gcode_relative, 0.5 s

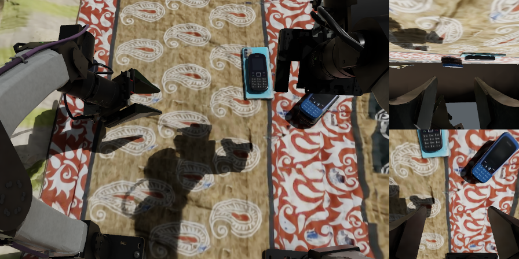R 330 -170 185, 48 0 -88, 0 -100 0, 86. L 325 135 86, 9 -58 -81, 98 18 -1, 52. Camera 57 -2 646, 35 6 -94, 8 -100 -4

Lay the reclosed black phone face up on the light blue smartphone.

T1 G91 G1 X0.2 Y-1.1 Z-0.2 A-0.1 B0.0 C-0.2 S87.0
T2 G91 G1 X-9.1 Y8.0 Z42.8 A10.5 B0.5 C-9.2 S69.4
